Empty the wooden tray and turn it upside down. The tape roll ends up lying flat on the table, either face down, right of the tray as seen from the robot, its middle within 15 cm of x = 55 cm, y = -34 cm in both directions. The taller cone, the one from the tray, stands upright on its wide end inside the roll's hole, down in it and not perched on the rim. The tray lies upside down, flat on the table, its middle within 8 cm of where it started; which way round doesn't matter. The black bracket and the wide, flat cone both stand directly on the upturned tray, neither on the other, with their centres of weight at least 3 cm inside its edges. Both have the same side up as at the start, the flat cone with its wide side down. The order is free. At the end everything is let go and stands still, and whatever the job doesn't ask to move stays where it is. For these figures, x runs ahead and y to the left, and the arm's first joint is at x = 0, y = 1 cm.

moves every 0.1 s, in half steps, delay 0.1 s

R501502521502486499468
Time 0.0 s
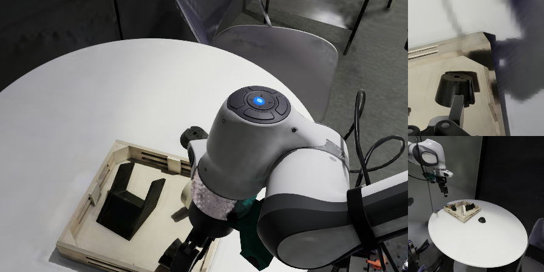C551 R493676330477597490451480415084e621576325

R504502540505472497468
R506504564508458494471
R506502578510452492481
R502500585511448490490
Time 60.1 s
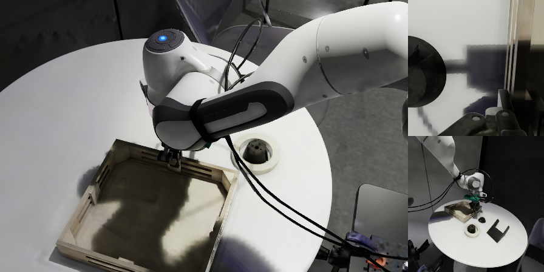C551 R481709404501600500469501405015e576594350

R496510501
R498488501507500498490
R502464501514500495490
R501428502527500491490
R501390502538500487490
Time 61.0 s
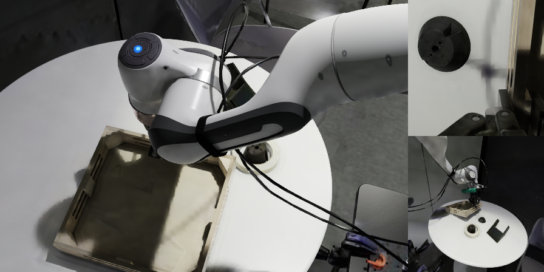C551 R478691405508595529473530409015e578591343

R499356512550500482490
R496360515552498483490
R493368513552496485490
R491372512552496485490
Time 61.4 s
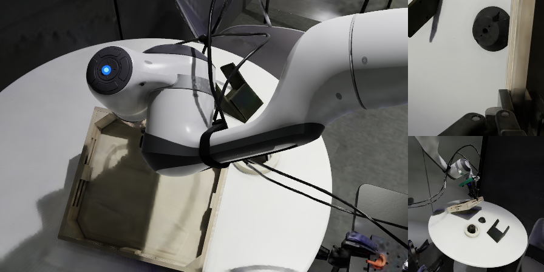C551 R475674405513584553480555419015e579589337

R491378510551496487490
R491384512553496487490
R489392510553496487490
R490400508554494489490
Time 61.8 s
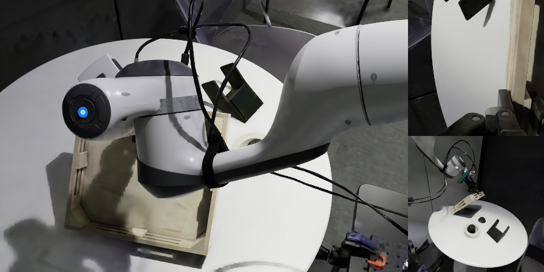C551 R472661405514567573488575434015e578589333

R489408503554494489490
R492416500554494491490
R497426495556496492490
R503434490556496492490
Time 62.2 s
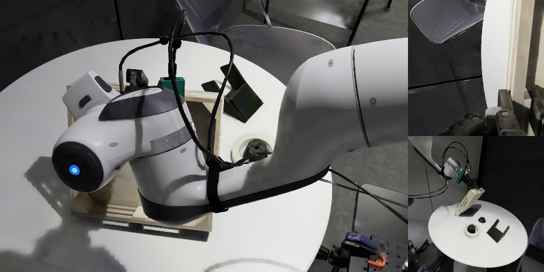C551 R468652404510545589496589455015e576590329

R510442486557496494490
R513448481557496494490
R517456474557496496490
R521462468559496497490
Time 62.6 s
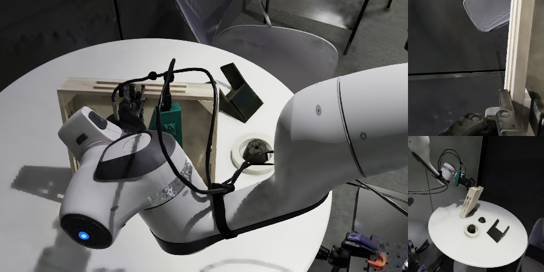C551 R467649400506520598500598480015e574592325

R523470460559498497490
R524476455561500497490
R522484446560500499490
R522490440560502499490
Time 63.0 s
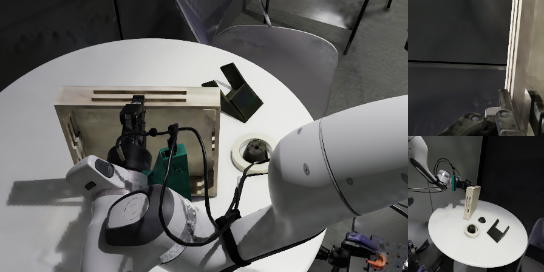C551 R468649392502494600501600506015e571595320

R517488457546502500490
R516496463539504500490
R516500471533506500490
R517502475529506499490
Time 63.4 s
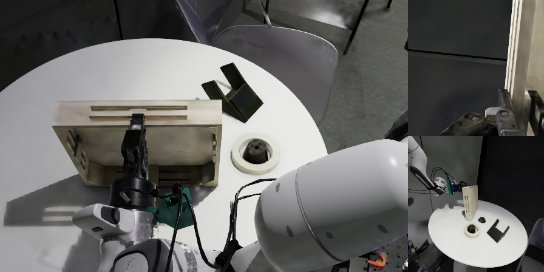C551 R468649383500475597501597525015e567600315

R514504477527506501490
R513502481523506500490
R512502487518506501490
R509502490514506502490
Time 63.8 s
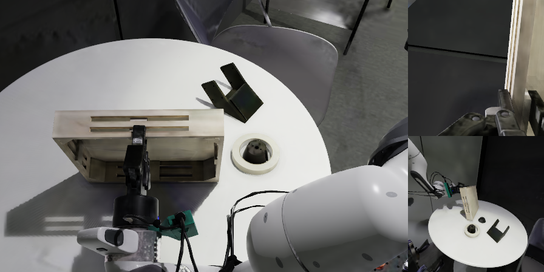C551 R469651379500465594502594535015e564603312

R508504492514508502490
R508504492512508501490
R508506492512506501490
R507504496510506501490
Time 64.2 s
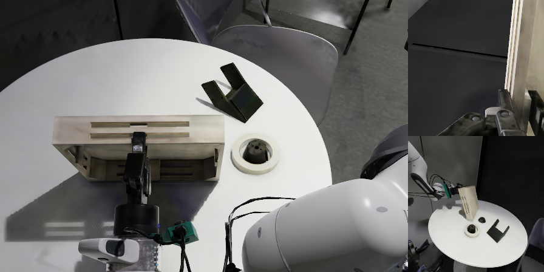C551 R469651376500461592502592539015e562605310

R508502500508506502490
R507500506506506502490
R506500508504506501490
R508500508504506501490
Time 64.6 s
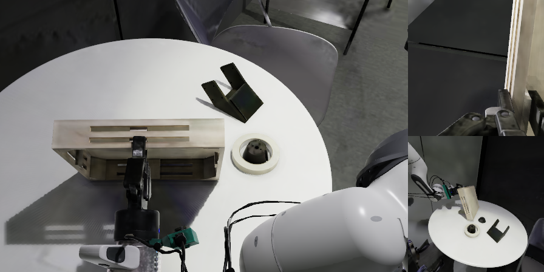C551 R469652375500459591502591541015e562606309

R508498508504506501490
R508498508504506501490
R508498508504506501490
R508498508503506503490
R508498508501506502490
R508498508501506502490
R508506486493506502514
R505514464485508502511
R506528437468508502525
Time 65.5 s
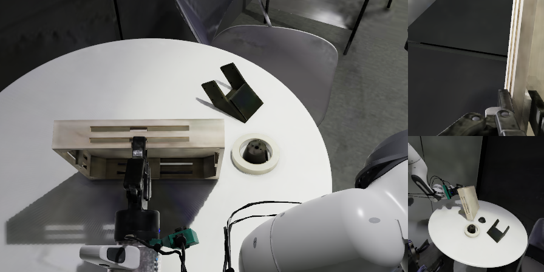C551 R469653375500460592502592540023e562607309

R505532419458508503517
R504534420450508503527
R506530431444508500521
R507528450442508499525
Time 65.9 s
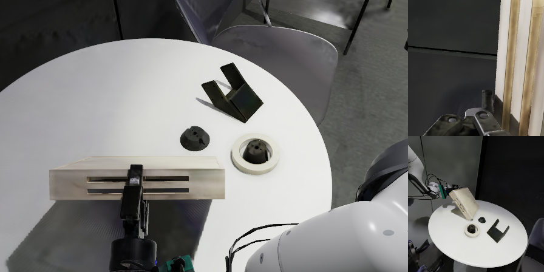C551 R468663361500480598500598520051e563606307

R510524461444508500516
R510526471444508500526
R510532478443508497520
R511544482443506497515
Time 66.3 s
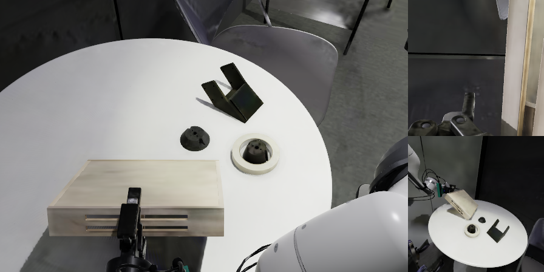C551 R468671355501507600499600493077e566603308

R511554480443506497507
R511564480447506496500
R514570479451504497500
R514554485462504496500
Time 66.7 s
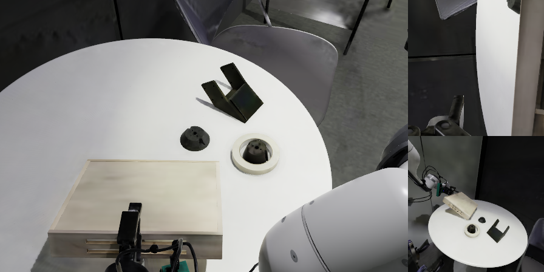C551 R467683351501533594498594467084e567600311

R516554486466504495500
R519558484466504495500
R517538490474504495500
R517538490482504497500
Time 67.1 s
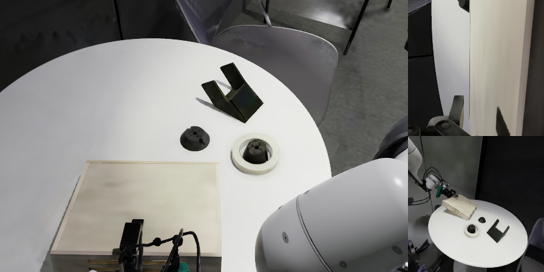C551 R467695348501548588498588452084e566601313

R515542490486504496500
R514548487490504497500
R514552487494504498500
R512544487496506499500
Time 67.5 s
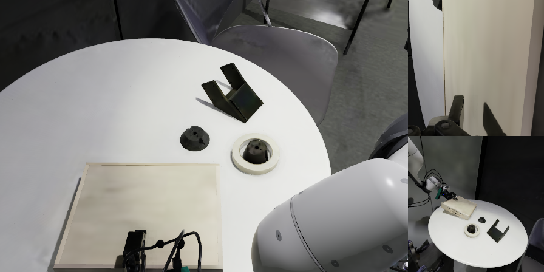C551 R468702346501552586500586448084e565602313

R510534486498506499500
R507514473498506499500
R502498459498506499500
R499488463498506499500
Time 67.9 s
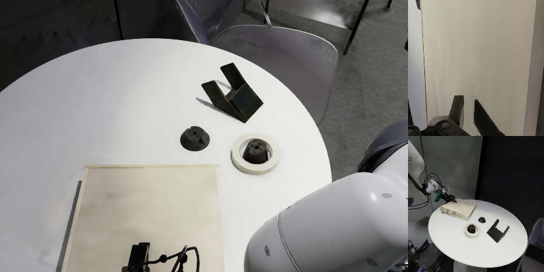C551 R469708343501552585500585448084e563604312

R503488457498506499500
R504488462500508500500
R505488464501508498500
R508488471502510499500
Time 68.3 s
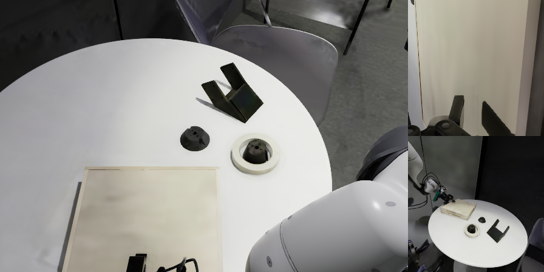C551 R468708337499553585500585447084e563605311

R509488475502510499500
R508488477502510499500
R508488477501510498500
R510488478501510496500
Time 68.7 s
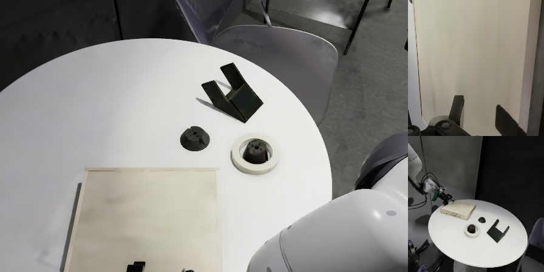C551 R467708333499553585500585447084e562606309

R512488478501510496500
R510488484501510496500
R511488490503508497500
R511488497503508497500
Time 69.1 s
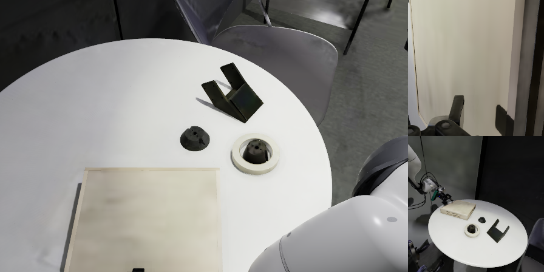C551 R467708331499553584500584447084e562607308

R513488499503510497500
R512488501503510497500
R512488501501510496500
R513488499501508496500
R513488499501508496500
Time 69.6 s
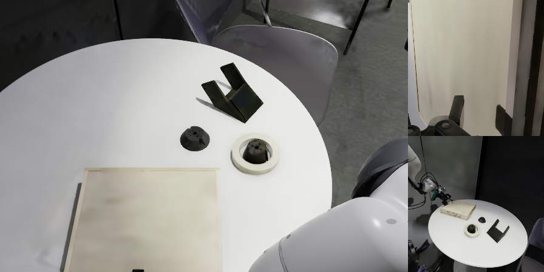C551 R467708330500553585500585447084e562606308

R513488499501508496500
R512454495501508496500
R511422488501508496500
R522396518494512498460
R534382550485516500460
R545398580479518501460
R554422603477518500469
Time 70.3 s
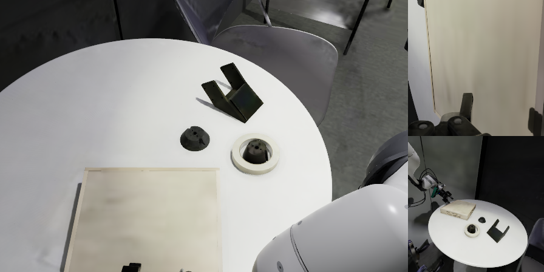C551 R467696333502556583494583444062e565602311

R558450608475514500478
R553472580480510499488
R553480574482510499500
R553482572479510501500
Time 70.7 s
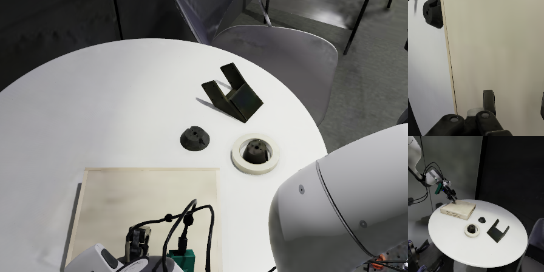C551 R471691348506564577487577437041e572594319

R553480580477510500500
R546480568480508499500
R547478574479508501500
R547478574479508503500
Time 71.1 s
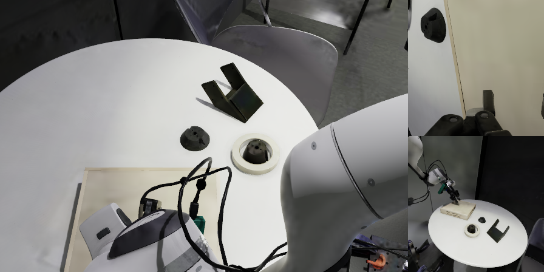C551 R474691359508570571482571432041e576591324

R551480582477510502500
R546482568481508501500
R546482570479508501500
R546484570479508503500
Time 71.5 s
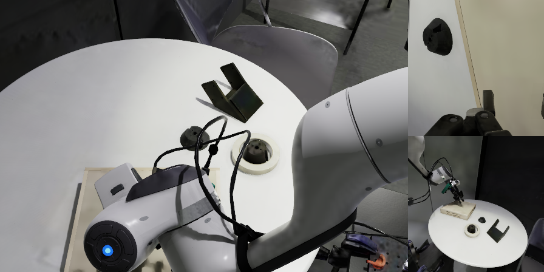C551 R478690372509577564476564427041e581587329

R546484578476510504500
R541484565479508503500
R542484567479508503500
R542484569479508503500
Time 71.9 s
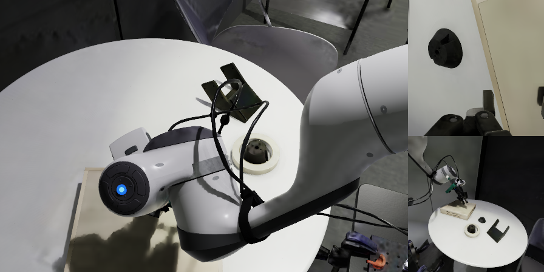C551 R481689383510581557471557423041e583586332

R544484576476508504500
R540484562481506503500
R539484566479506503500
R540486566478506505500
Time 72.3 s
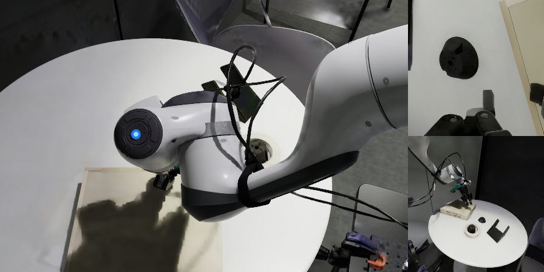C551 R485689394510586550465550420041e586585336

R540486575476508504500
R536486561481506503500
R533484564480506505500
R530484566478506505500
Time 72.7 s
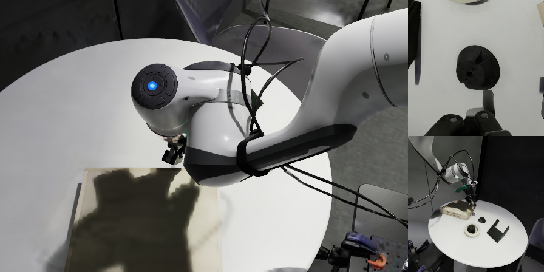C551 R490689406510590541460542418041e587585339

R530482574476508506500
R524482564480506505500
R521484570480506505500
R519490571480506505500
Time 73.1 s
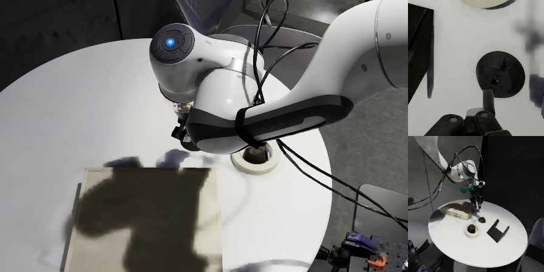C551 R494688416509594533455533417041e588585343

R518494581478508507500
R511496567481506503500
R512498573481506503500
R512500573478506505500
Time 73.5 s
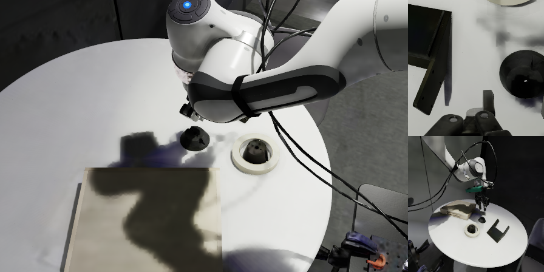C551 R498688427506597525449524417041e588586347

R516500581476506504500
R516498566479504503500
R515498568479506503500
R512498563479506503500
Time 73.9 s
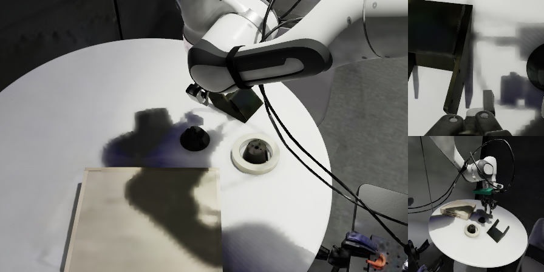C551 R501689439504599517444516418041e585589353

R511498561477504502500
R510498556479502501500
R505498545481502501500
R502498533483500502500
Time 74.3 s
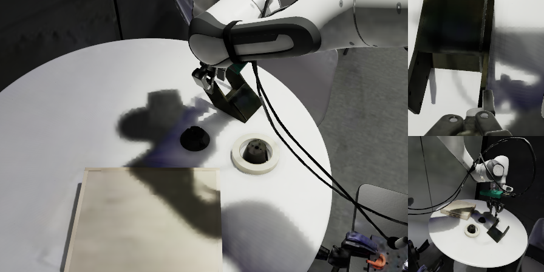C551 R504689449502600510441509420041e583592358

R500496525485500500500
R499494518487498501500
R500492515487498501500
R501492513487498501500
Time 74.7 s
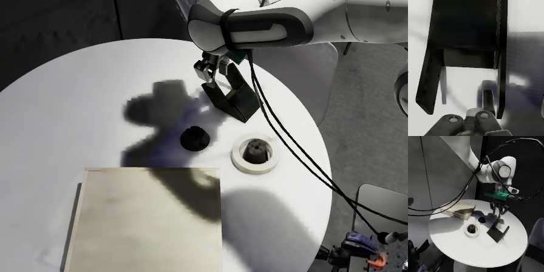C551 R504690453502600507439507421041e582595362

R501492513487498503500
R501492513487498503500
R502492509487496501500
R499492504487496501500
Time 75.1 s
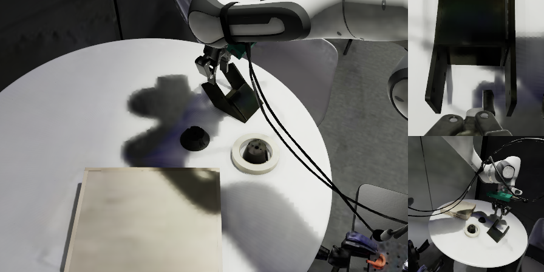C551 R505690456501600505438504422041e581597364

R497492497489496501500
R494490492491496502500
R496490491492496500500
R496490491492494500500
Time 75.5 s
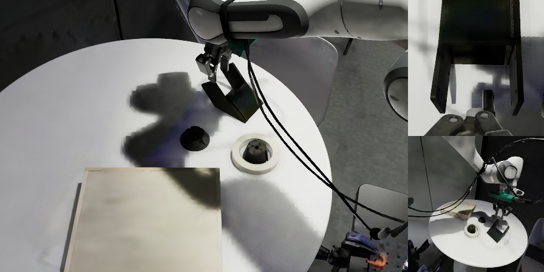C551 R505691457501600504438504422041e581598365

R497490489492494500500
R497490489492496500500
R497490489492496500500
R497490489492496500500
R497490489492496500500
R497490489492496500500
R497490489492496500500
R496492491492496500500
R497494495494496500500
hold
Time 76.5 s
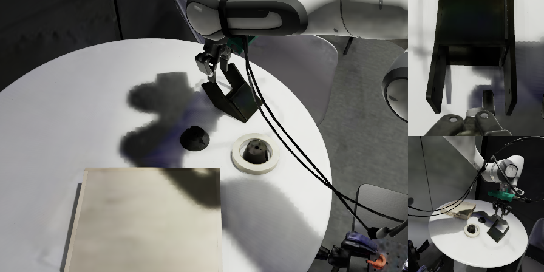C551 R505689456501600501439502421041e581598365

hold
hold
hold
hold
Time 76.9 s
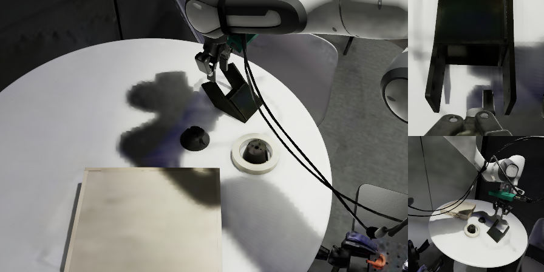C551 R505689456501600500439501420041e580598366

hold
hold
hold
hold
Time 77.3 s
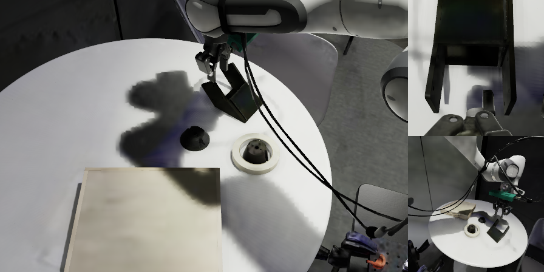C551 R505690456501600500440500420041e580599366

R500524500
R500548500
R499572502
R497588505
R496586507
R498576506
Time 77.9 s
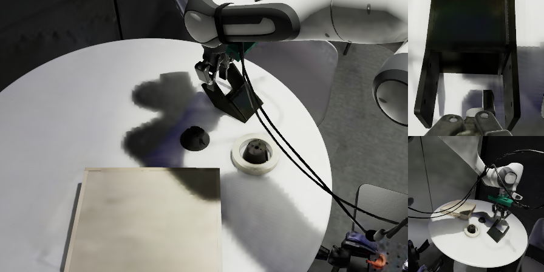C551 R504700456502600498440500420041e578602368

R499546504505500503500
R499522502505500505500
R500504500505500505460
R500498500505500505460
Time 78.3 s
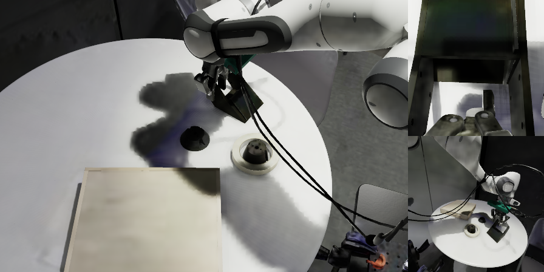C551 R504706456502600499440500420037e577604369

R502498499503500503463
R503498497503500503473
R503498497503500503482
R503498497503500503491
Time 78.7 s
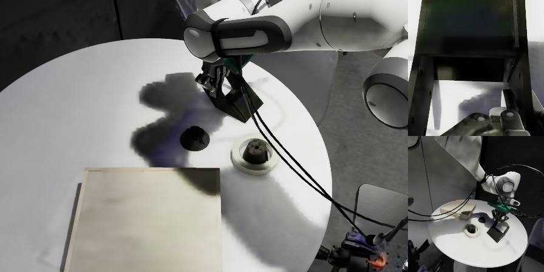C551 R504706456502600499439500420006e577604369

R503498497503500503494
R503498497503500503494
R503498497503500503494
R505498495
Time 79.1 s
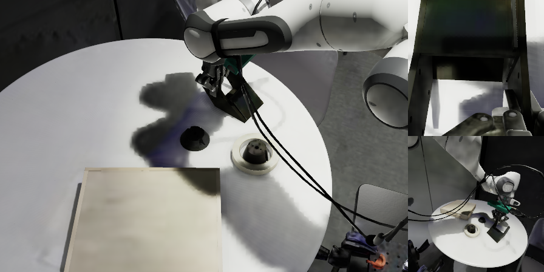C551 R504706457501600500439500420006e577604369

R505498495
R505500495
R503500495
R503478495
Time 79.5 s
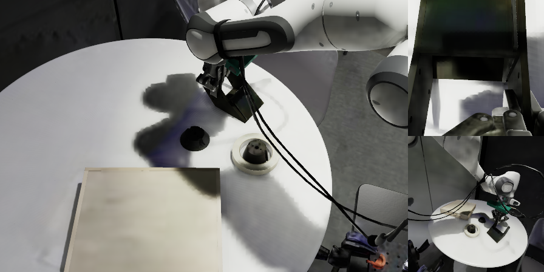C551 R504706457500600500439500421006e578603368

R503456495
R503426495
R506400493
R508400492
